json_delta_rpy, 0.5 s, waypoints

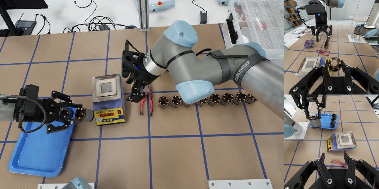R 450 67 237, -6 53 -84, 100 3 -5, 72. L 359 238 264, 7 -79 -61, -100 -9 1, 50. Camera 179 -8 793, 41 4 -91, -3 -100 -6

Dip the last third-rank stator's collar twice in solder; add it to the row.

{"right": {"position": {"x": -86.8, "y": 124.9, "z": 50.8}, "rotation": {"roll": -0.4, "pitch": -2.8, "yaw": 3.6}, "grip": 0.83}, "left": {"position": {"x": -0.1, "y": -0.5, "z": 0.5}, "rotation": {"roll": 0.0, "pitch": -0.1, "yaw": 0.0}, "grip": 0.11}}
